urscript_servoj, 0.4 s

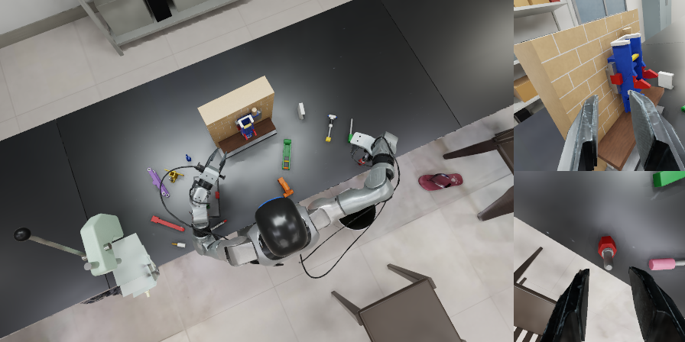R joints -27 -120 66 15 55 9 63, 124 -426 94, 2 2 -100, 58 -82 -1, 31. L joints -27 39 8 -34 -35 38 -32, 325 71 221, 65 -76 6, -72 -64 -25, 23. Camera 17 69 1189, 20 -8 -98, -41 -91 -1
servoj([-0.4713, -2.0963, 1.1564, 0.2576, 0.9563, 0.1554, 1.1008]) # right
rq_move(159) # right
servoj([-0.4651, 0.6851, 0.1450, -0.5973, -0.6192, 0.6588, -0.5593]) # left
rq_move(184) # left

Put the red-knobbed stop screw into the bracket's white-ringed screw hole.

servoj([-0.4627, -2.1021, 1.1750, 0.2648, 0.9563, 0.1523, 1.0944]) # right
rq_move(163) # right
servoj([-0.3070, 0.6586, 0.0940, -0.7268, -0.5235, 0.5902, -0.6248]) # left
rq_move(185) # left
